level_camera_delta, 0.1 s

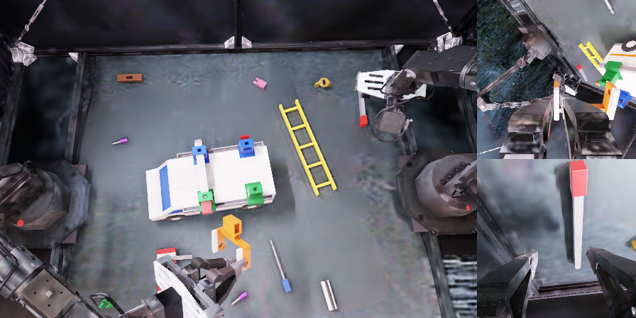R 356 769 452, 3 97 25, -99 0 13, 50. L 5 568 26, 78 48 40, -62 60 50, 6. Camera 822, 1 94 34, 100 -1 0

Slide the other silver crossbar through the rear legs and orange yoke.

R500500499500500500499 L500500500500500500494
